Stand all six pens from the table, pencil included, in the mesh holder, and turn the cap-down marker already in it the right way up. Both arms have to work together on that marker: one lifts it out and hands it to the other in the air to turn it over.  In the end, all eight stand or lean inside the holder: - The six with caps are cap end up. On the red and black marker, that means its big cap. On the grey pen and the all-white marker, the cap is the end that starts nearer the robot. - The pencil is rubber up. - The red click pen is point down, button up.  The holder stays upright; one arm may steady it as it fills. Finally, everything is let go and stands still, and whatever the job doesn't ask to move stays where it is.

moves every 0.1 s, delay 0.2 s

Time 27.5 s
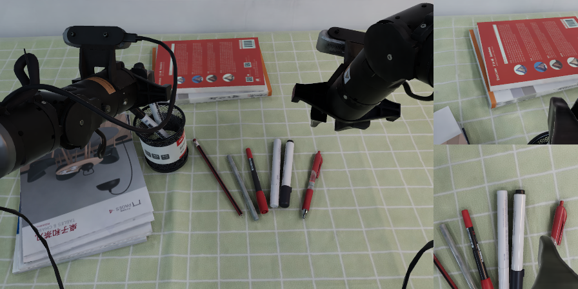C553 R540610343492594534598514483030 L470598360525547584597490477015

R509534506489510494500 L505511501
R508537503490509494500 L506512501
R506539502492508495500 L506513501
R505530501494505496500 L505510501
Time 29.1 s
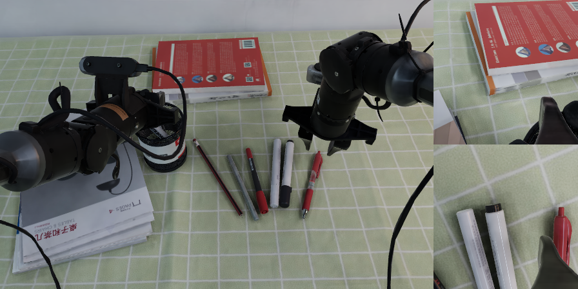C553 R542630347504599517593502464030 L472609361525547585597490477026

R503502499 L502489494
R503502499 L500479488
R503502499 L499472483
R503501499 L498470482
R503501499 L499477485
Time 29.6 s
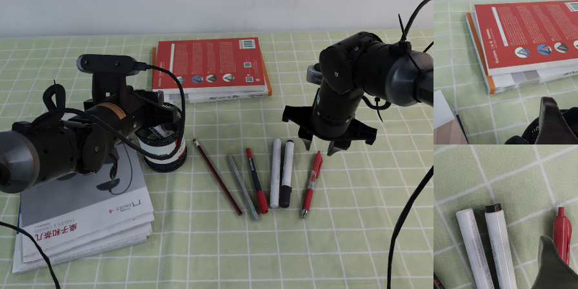C553 R543630347504599516593502464030 L471605358525547585597491477026

R502501499 L499485485
R502501499 L499490484
R502501499 L499492484
R502501499 L500493486
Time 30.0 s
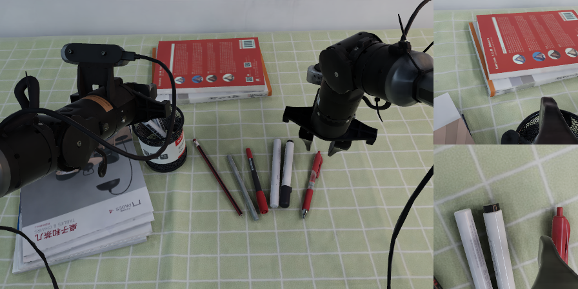C553 R543630346504599516594502465030 L470599354525546585597490477026

R502501499 L500493488
R502501499 L500493489
R502501499 L500493490
L501494490
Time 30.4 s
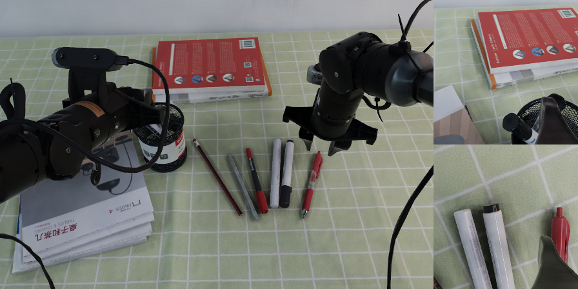C553 R543630346505599516594501465030 L469598351525547585597490477026

L501494492
L501496494
L502496496
L503497497
